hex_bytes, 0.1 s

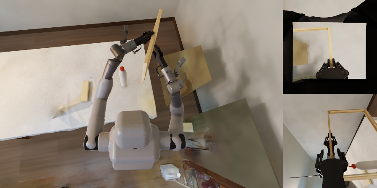R 124 760 529, -41 0 91, 1 100 0, 59. L 113 766 649, 83 0 56, 0 -100 0, 12. Camera 1218, 5 95 31, 100 -6 0

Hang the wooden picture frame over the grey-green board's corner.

7FF8038588087FB7F9323800800800800800800FFF
